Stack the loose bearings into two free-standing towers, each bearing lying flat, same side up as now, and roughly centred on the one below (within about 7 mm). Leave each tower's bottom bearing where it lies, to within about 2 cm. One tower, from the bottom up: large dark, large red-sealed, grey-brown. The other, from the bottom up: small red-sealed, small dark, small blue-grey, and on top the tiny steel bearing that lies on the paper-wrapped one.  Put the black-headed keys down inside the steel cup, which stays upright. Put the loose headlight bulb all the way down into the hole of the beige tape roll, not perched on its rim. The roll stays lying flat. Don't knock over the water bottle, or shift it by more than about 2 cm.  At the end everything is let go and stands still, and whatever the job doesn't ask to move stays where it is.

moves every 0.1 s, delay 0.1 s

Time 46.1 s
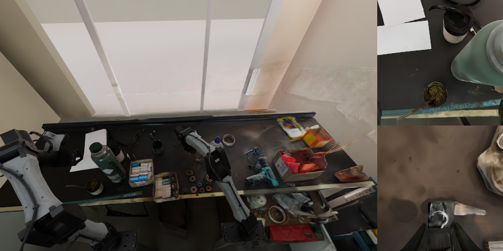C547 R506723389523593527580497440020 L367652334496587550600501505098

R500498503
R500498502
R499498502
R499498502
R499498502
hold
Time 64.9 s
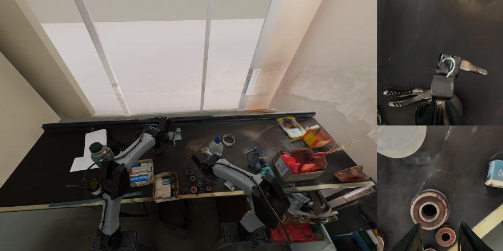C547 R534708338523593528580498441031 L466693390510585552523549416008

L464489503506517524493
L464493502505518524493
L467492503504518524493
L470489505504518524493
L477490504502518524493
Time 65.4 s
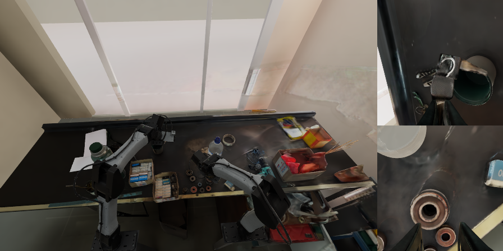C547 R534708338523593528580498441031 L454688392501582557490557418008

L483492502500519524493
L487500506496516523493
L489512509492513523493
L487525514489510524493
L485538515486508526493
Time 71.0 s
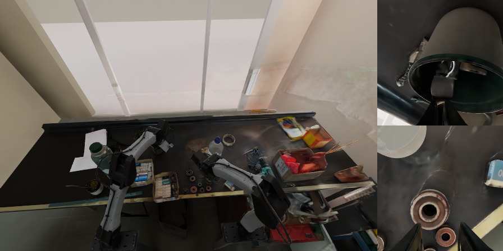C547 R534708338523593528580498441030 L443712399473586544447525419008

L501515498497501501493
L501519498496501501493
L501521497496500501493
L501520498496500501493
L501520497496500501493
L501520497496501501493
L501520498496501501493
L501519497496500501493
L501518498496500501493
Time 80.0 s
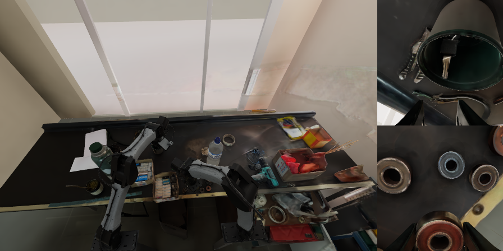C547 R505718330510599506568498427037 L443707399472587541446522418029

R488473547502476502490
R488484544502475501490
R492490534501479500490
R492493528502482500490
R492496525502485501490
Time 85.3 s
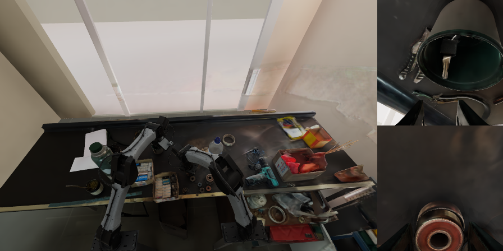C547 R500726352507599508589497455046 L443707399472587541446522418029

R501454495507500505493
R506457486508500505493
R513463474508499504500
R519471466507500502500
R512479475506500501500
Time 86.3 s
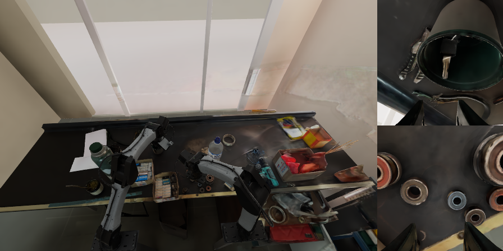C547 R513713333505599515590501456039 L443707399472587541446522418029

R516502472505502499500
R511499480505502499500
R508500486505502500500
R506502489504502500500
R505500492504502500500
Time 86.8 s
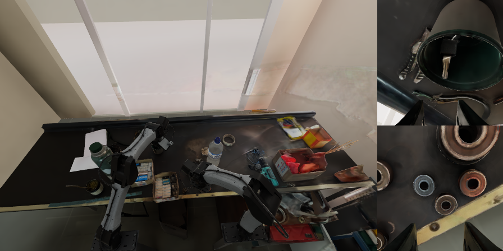C547 R518717325508598515590499456039 L443707399472587541446522418029

R502501496503501500500
R500501499504501500500
R500503499
R501505499502501499500
R501506498
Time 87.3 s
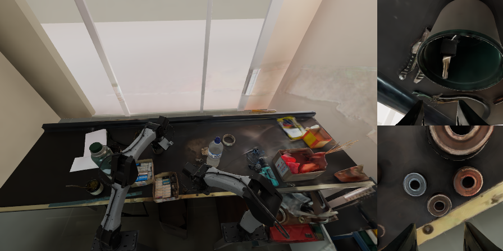C547 R518719324508598516589500455039 L443707399472587541446522418029

R501508498501500498500
R502509497500500497500
R502506498
R501503498
hold
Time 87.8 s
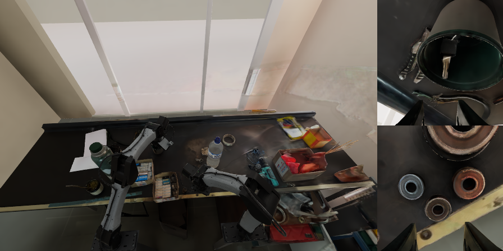C547 R519722324510598515589498455039 L443707399472587541446522418029

hold
hold
hold
hold
hold
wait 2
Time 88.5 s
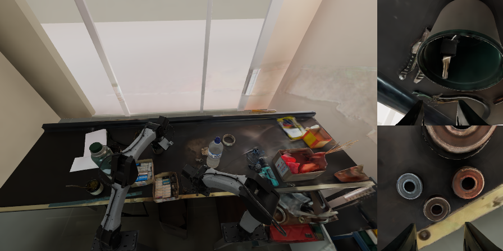C547 R519722323511598516589497455039 L443707399472587541446522418029

hold
R500506502
R500512504
R502515504
R503512502
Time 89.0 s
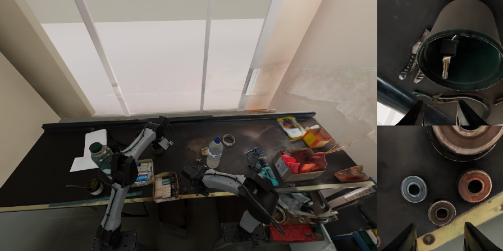C547 R518725324510598517589499455039 L443707399472587541446522418029

R503506501
R502503502
R502502502
R503502502
R503501502
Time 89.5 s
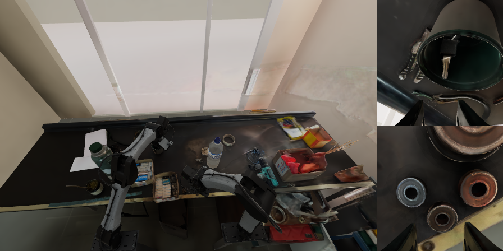C547 R518726324510598517589499455039 L443707399472587541446522418029

R503501501
R502505501
R502507501
R502509500
R501507500
R501506500
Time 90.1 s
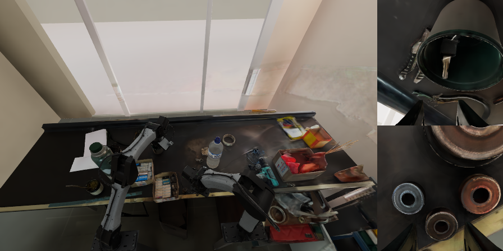C547 R518728324511598517590498455039 L443707399472587541446522418029

R501506500
R501505499
R501504499
R500502500
hold
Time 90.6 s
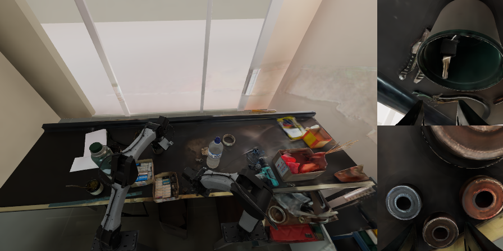C547 R519730324511598516590498456039 L443707399472587541446522418029

hold
hold
hold
R500500500500501500475
R500500500500501500475
R500500500500500500488
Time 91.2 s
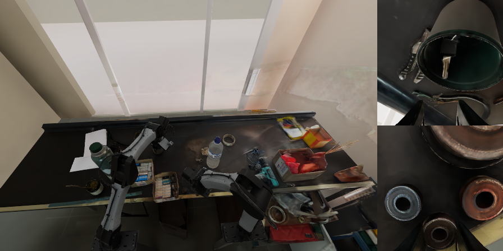C547 R519730324511598516590497456026 L443707399472587541446522418029

R500500500500500500489
R500500500500500500489
R497496503502501502490
R494491505503500503490
R493483506504500504490
R492475507504500505490
R492466507504500505490
R492460508505500506490
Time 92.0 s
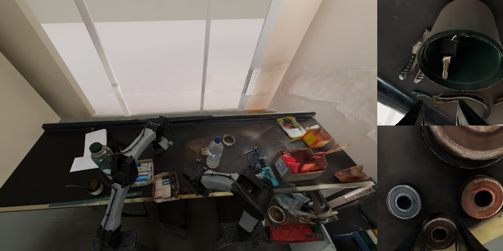C547 R519728324511598516590498456026 L443707399472587541446522418029

R496456506505500506490
R502454503504500505490
R509461501504500504490
R512470500504500504490
R512479499503499503490
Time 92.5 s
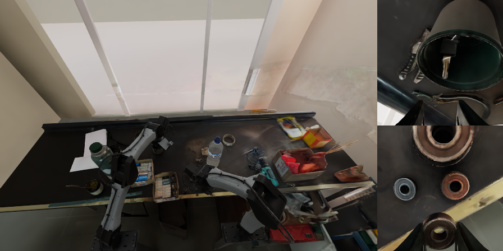C547 R523716324509598518589500454026 L443707399472587541446522418029

R510487499
R508493498
R507496497
R505497497
R504500498500499500490
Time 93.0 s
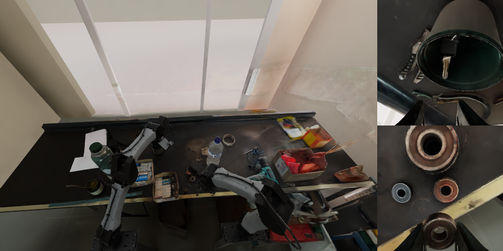C547 R525714324509598519589501454026 L443707399472587541446522418029

R503503498
R502505498499499500490
R501506499
R500507500499499499490
R501509499
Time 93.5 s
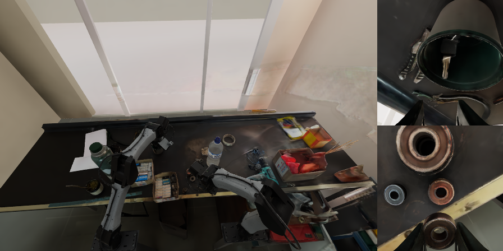C547 R526716324509598518589500454026 L443707399472587541446522418029

R501509499498499499490
R501506498
R500503499
hold
hold
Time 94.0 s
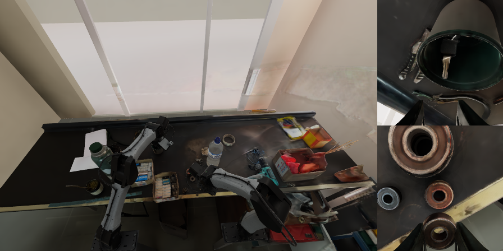C547 R527719323511598517589498454026 L443707399472587541446522418029

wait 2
R502506503
R503511507
R504510505
R504510502
R502509502
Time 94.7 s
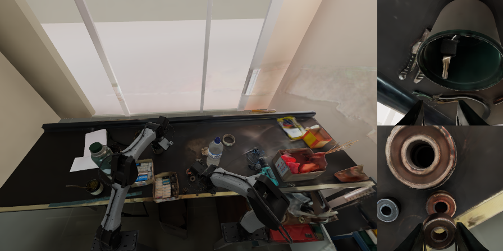C547 R527722326510598517589499454026 L443707399472587541446522418029

R502510502
R502510501
R501506500
R500506499
R500507500
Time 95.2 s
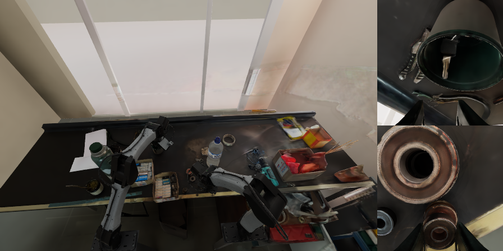C547 R528725327510598517589499455026 L443707399472587541446522418029

R501507499
R501505499
R500504499
R499503499
R500502499
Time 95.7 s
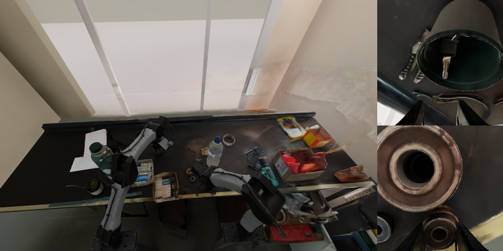C547 R528727327510598517589498455026 L443707399472587541446522418029

hold
hold
hold
R499500499499500500514
hold
R497495502501500501506
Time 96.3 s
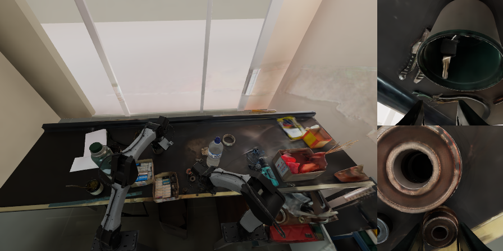C547 R528728327511598516589498455038 L443707399472587541446522418029

R495491505503500503500
R493482506504500504500
R492474508505500504500
R491465509505500505500
R489461510505500505500
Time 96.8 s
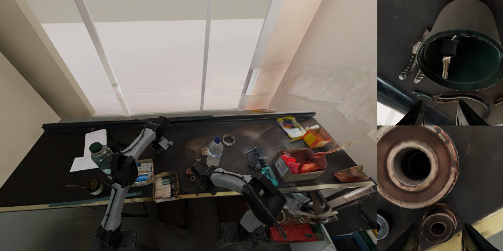C547 R528725327510598517589498455036 L443707399472587541446522418029

R484466510502500504509
R481473510498500503509
R472480512497500504505
R468487512496500504500
R472490510497500504500
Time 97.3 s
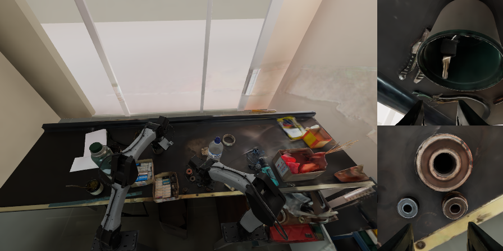C547 R523717330509599513589498455045 L443707399472587541446522418029

R475494507499500504500
R478497506500500504500
R483502504
R488503503500501502500
R490503502
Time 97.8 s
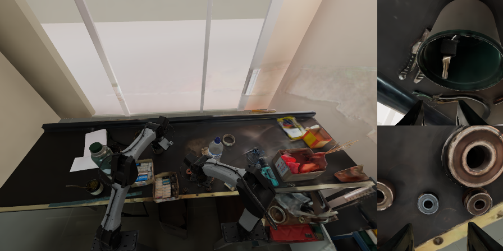C547 R518718331508599509590497456045 L443707399472587541446522418029

R491504501
R492505500500500501500
R495507498
R496507497
R496505497
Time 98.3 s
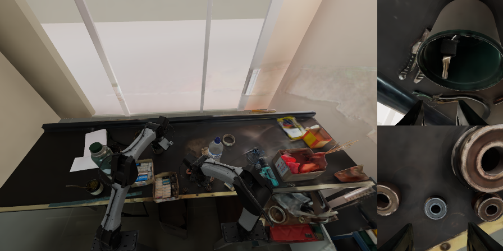C547 R517721333506599510589499455045 L443707399472587541446522418029

R497503496
R497502496
R497501496
R497501496
R497501496
R498501497
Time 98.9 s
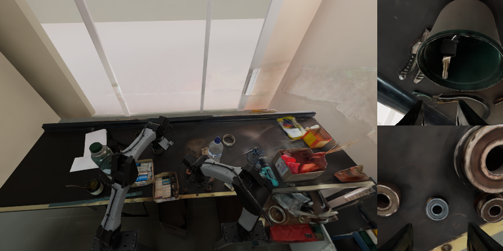C547 R516721332506599509590498456045 L443707399472587541446522418029

R499501498
hold
hold
hold
hold
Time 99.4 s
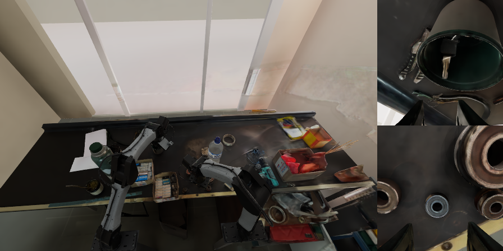C547 R516721331507599509589498455045 L443707399472587541446522418029

R501505503
R501509506
R503513506
R503513505
R504509503
R504504503
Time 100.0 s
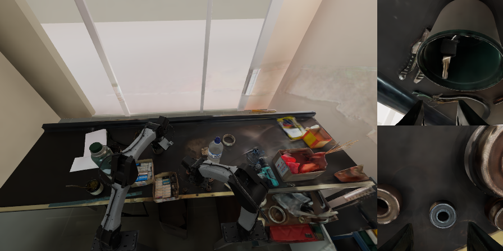C547 R515726332506599509589498455045 L443707399472587541446522418029

R504501503
R504500504
R504500504
R504500503
R503500502
R501504501
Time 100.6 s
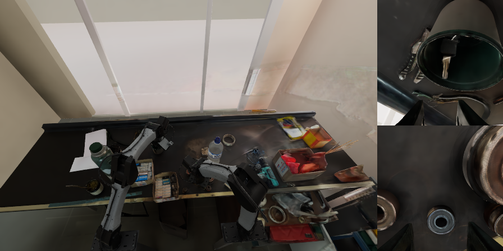C547 R516726333506599509589498455045 L443707399472587541446522418029

R501506501
R501508500
R501507500
R501506500
R501506500
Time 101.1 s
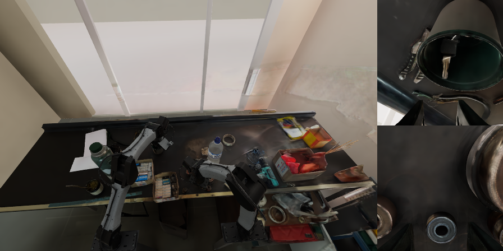C547 R516729333506599509590499456045 L443707399472587541446522418029

R501505500
R501504500
R500502500
hold
hold
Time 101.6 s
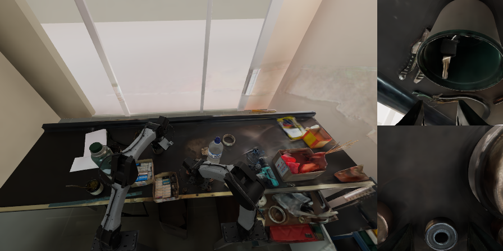C547 R516730333506599509590498456045 L443707399472587541446522418029

hold
R500500500500501500468
R500500500500501500468
R500500500500501500485
R500500500500501500489
R500500500500500500489
